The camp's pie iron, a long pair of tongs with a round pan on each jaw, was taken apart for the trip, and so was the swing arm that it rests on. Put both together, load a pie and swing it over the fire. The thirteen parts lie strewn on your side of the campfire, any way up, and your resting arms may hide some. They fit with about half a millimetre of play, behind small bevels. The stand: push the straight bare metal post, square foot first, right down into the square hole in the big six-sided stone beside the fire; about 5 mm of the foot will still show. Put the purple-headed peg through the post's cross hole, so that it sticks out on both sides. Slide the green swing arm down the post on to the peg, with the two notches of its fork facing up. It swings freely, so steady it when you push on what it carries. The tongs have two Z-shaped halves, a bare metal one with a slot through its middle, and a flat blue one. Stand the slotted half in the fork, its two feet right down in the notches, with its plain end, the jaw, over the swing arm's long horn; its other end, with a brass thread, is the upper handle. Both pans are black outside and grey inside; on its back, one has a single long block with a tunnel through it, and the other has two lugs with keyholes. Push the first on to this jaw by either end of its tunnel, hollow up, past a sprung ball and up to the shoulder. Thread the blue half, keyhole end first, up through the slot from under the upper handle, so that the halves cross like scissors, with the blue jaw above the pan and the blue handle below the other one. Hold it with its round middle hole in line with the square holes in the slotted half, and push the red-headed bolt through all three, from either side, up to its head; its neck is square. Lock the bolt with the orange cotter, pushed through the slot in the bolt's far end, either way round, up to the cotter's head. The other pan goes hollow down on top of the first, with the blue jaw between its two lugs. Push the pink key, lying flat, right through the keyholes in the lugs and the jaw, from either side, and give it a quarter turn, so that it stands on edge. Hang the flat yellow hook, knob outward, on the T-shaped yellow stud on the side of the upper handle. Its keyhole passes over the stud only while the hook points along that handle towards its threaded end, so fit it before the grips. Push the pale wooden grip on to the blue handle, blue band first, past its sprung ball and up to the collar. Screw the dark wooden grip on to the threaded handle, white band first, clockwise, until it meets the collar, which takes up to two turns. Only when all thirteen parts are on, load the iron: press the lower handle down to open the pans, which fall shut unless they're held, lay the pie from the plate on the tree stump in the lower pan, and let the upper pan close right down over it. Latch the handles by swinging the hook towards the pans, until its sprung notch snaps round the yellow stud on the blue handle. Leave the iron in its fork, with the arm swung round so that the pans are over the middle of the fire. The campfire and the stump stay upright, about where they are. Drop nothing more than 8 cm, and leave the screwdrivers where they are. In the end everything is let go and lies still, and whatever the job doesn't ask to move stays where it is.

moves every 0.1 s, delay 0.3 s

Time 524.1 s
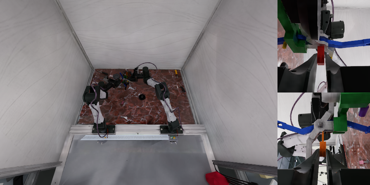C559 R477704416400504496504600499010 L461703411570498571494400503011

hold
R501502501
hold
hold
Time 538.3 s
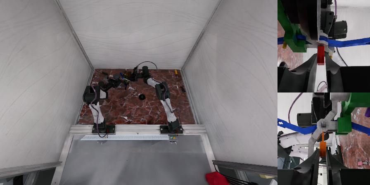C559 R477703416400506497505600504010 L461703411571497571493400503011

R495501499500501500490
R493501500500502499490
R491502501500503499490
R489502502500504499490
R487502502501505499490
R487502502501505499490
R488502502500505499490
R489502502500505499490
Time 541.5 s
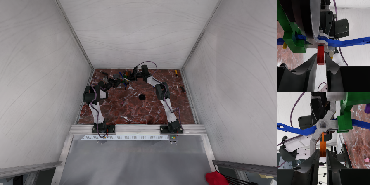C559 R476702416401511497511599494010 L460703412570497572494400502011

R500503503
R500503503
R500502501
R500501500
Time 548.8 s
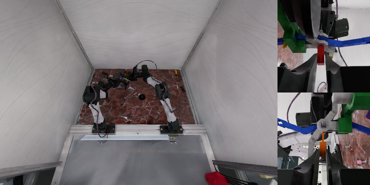C559 R476702416400508495508600504010 L460703412570497571494400502011

R498502502495501498491
R498502503496501499491
R498502502
R498503502
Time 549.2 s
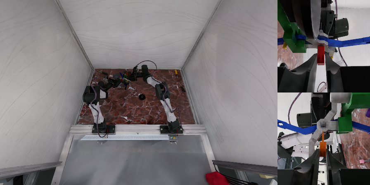C559 R476702416400509495509600501010 L460703412570497571494400502011

R498503502
R498503502
R495503501
R493503500501502499491
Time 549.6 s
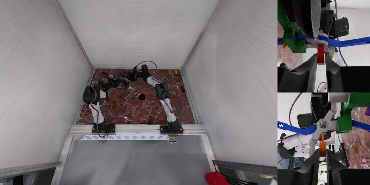C559 R476702416401509495509600498010 L460703412570497571494400502011

R491503499
R489504500501503499490
R486504500501504498491
R484505501501505498490
R482505502501506498490
R483505502501506498490
R483505502501506498491
R485505503501506498491
R488505504501506498491
R488505504501506498490
R488505504501506498490
R488505504501506498491
R488505504501506498490
R488505504501506498490
R488505504501506498490
R488505504501506498490
R488505504501506498490
R491505503502504498490
R494504502503503499490
R496504502504502499490
R499503501504500500490
R500503500504500500490
R500503500504500500490
R500503500504500500490
R500503500502500500490
R500502500501500500490
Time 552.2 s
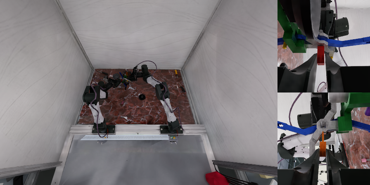C559 R476702416401509495509600498010 L460703412570497571494400502011

R500502500
R499502500
R499502500
R499502500
R500502500
R500502500
R500502500
R500502500
R500503500503500500490
R500503500504500500490
R500503500504500500490
R500503500504500500490
R500502500503500500490
R500502500501500500490
R500502500
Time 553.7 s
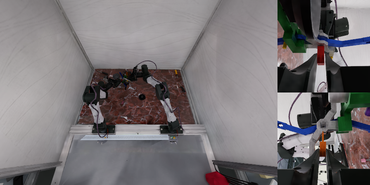C559 R476702416401509495509600499010 L460703412570497571494400502011

R500502500
R500502500
R500502500
R500502500
R500502500
R500502500
R500502500
R500503500503500500490
R500503500504500500490
R500503500504500500490
R500503500504500500490
R500503500503500500490
R500502500501500500490
R500502500
R500502500
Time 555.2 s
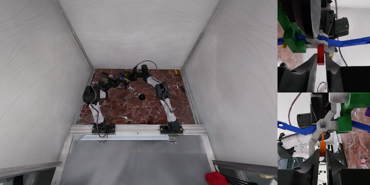C559 R476702416401509495509600499010 L460703412570497571494400502011

R500502500
R500502500
R500502500
R500502500
R500502500
R500502500
R497503500501501499490
R494503500
R491503500500502499490
R490504500500503499490
R487504501501504498490
R485505501501505498490
R483506502501506498490
R481506503502507498490
R481506503502507498490
R500500500500500500490
R500500500500500500490
R500500499
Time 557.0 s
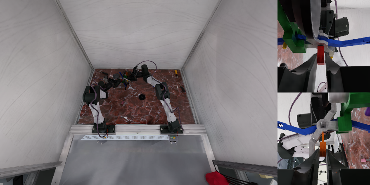C559 R476702417401510497510599499010 L460703412570497571494400502011

hold
R500500497500499500490
R501499496500498500490
R501499495500497501490
R502499493500496501490
R502499493500496501490
R502499493500496501490
R502499493500496501490
R502499493500496501490
R502499493500496501490
R502499493500496501490
R502499493500496501490
R502499494500496501490
R502499494500497501490
R501499495
R501500496
R501501497 L498500501
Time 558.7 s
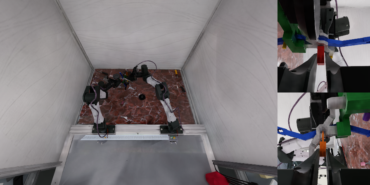C559 R475702418401510498510599499010 L461703411570497571494400502011

R501501497 L497500501
R501501498 L497500501
L497500501
L497500501
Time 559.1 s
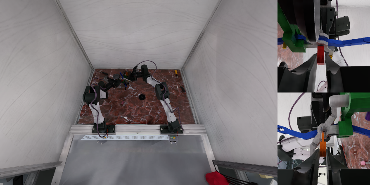C559 R475702417400509497509600500010 L461703411571497570494400502011

L498500501
L498500501
hold
hold
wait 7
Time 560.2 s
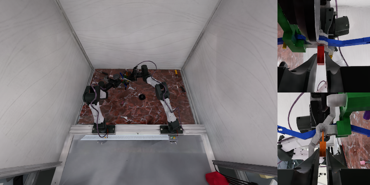C559 R475703417401510497510600499010 L461703411571497570494400502011

R500498499498500500490
R499498499495500500490
R499498499495500500490
R499498499497500500490
R499498499
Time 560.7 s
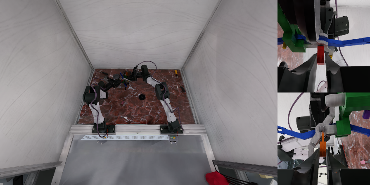C559 R475703417401510497510599498010 L461703411571497570494400502011

R499498499
R499498499
R499498499
hold
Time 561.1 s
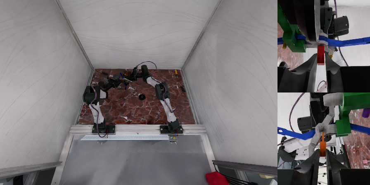C559 R475703417401510497510599494010 L461703411571497571494400502011

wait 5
R502498496502500501490
R504498494503499501490
R506497492504499501490
R504495494505498501490
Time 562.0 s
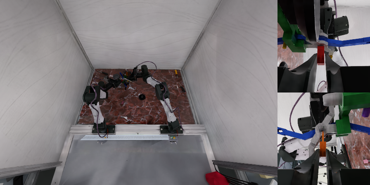C559 R475703417401510497510599494010 L461703411571497571494400502011

R503495495506502503490
R503494499508506504490
R503497501508509505490
R502495505510509506490
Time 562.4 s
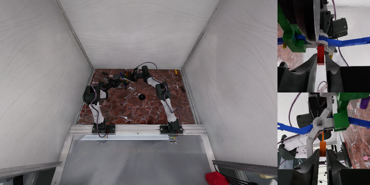C559 R477703414401510495510599493010 L461703411571497571494400502011

R500492509510508506490
R499491510508507504490
R498490512507507503490
R498492511505507502490
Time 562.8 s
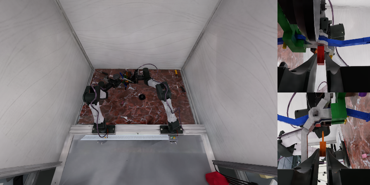C559 R479705410400508496508600495010 L461703411571497571494400502011

R498494511504507502490
R498494511503506501490
R499495510503505501490
R499496508502504500490
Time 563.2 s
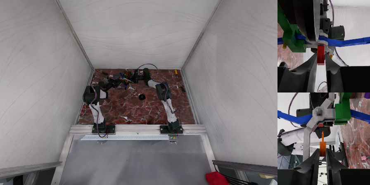C559 R479704411400505498505600499010 L461703411571497571494400502011

R500496505502503501490
R500496503
R500496501
R501498500
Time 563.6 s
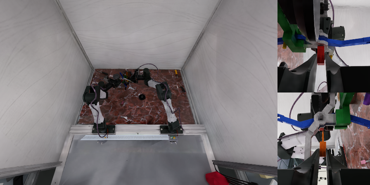C559 R478704413400505502505600500010 L461703411571497571494400502011

hold
hold
hold
R498501501500498500490
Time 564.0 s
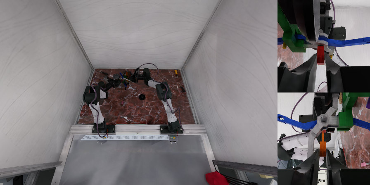C559 R478702413400504504504600502010 L461703411571497571494400502011

R496502503501498501490
R494502505502497501490
R493505506501497501490
R493509505
R494513503 L501505500
R495513502 L501505499
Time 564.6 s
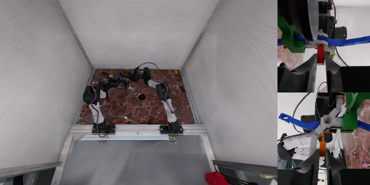C559 R478700414400503503503600504010 L461702411570496571494400500011

R496513502 L501505499
R496513502 L501505499
R495513502 L501505499
R496513502 L501504499
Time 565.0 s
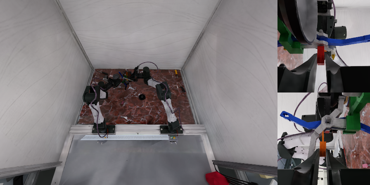C559 R477699414400502502502600505010 L461702412570495572493400500011

R497512502 L501504499
R497508500 L501503500
R498505500
R500503501
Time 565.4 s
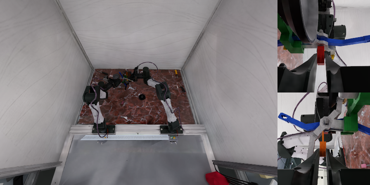C559 R477701415400502500502600504010 L461702411570496571493400501011

R500503501
R500503501
R500503501
R500503501
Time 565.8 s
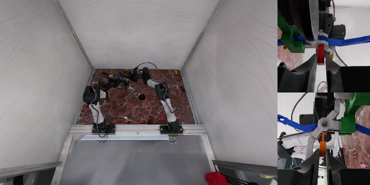C559 R476702415400502500502600504010 L461702411571496571493400502011

R500503501
R500502501
R501502501
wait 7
R501502503498498499491
R501501506497496498491
R501501508496494497491
R502501507496496497491
R503502506496499497490
R503502505497501498491
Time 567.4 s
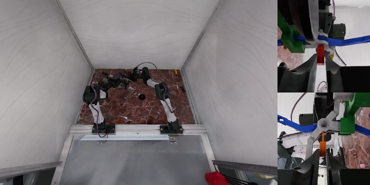C559 R476702415400502498502600504010 L461702411570496571494400501011

R503502505498502498491
R503502506
R503502505
R502501505
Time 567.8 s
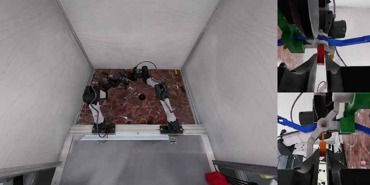C559 R476702415400503494503600502010 L460702411570496571494400501011

R501501504
R500500503
R500500503
R500500503
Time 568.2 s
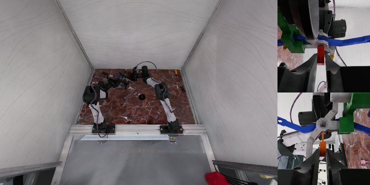C559 R476702416400504494504600501010 L460702411570497571494400502011

R500500502
R500499502
R499499503
R499499504
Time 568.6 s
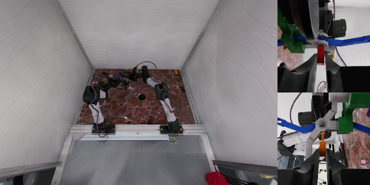C559 R476702416400505494505600500010 L460702411570497571494400502011

R499499504
R499499504
R499499504
R500500504
R499499504
R499500503
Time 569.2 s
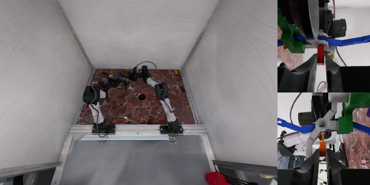C559 R476702416400505494505600499010 L460702412570497571493400502011

R499500503
R499500503
R499500503
R499499505502503501490
R499499506502503502490
R499499506502503502490
R499499506502503501490
R499499505501503501490
R498499505501503501490
R498499505501503501490
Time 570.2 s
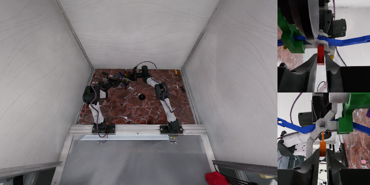C559 R476702416400505494505600500010 L460702412570497571493400502011

R498499505501503501490
R499499505501503501490
R499499505501503501490
R499499505501503501490
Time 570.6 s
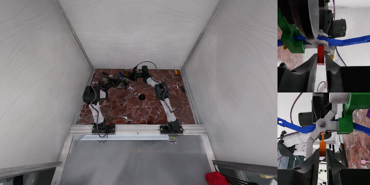C559 R476702416400505494505600500010 L460702412570497571493400502011

R498499505501503501490
R498499505500503501490
R499499505500503501490
R499499505500504501490
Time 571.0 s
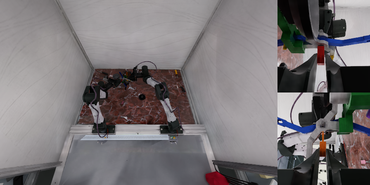C559 R476702416400505494505600500010 L460702412570497571493400502011

R499499505501503500490
R499500505501503500490
R500500503
R501499493500496501490 L498496500
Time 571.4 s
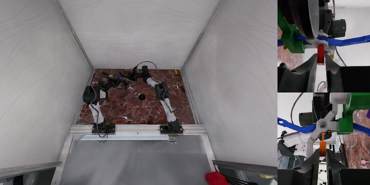C559 R476702417400504495504600500010 L460702412570497571494400502011

R501498489500494501490 L497496500
R502499488500493501490 L497496500
R502500490499494501490 L498496500
R502500491499495500490 L499496499
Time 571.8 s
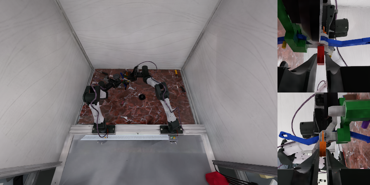C559 R475702421400505503505600501010 L461704411571498570494400504011

R501501493499496500490 L499496499
R501502496 L499497499
R501502498 L500497499
R501502499 L500497499
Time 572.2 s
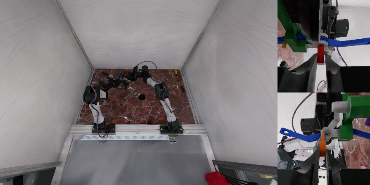C559 R476702419400504499504600502010 L461704411571498570494400504011

R500502500 L500497500
R500502500 L500497500
R500502501 L500497500
R500502501 L500497500
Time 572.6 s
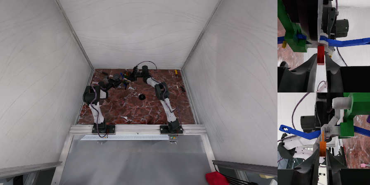C559 R476702418400504497504600502010 L461704411571498571494400503011

L500497500
L500497500
L500497500
L500497500
L500498500
L500498500
R501502498499500498490 L500498500
R502504497498499497490
R502503497499499497490
R501498498
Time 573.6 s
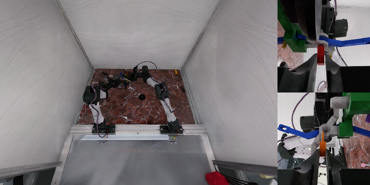C559 R476702418400504497504600501010 L461703411571497571494400503011

R501494498
R501492499
R501491499
R500490499
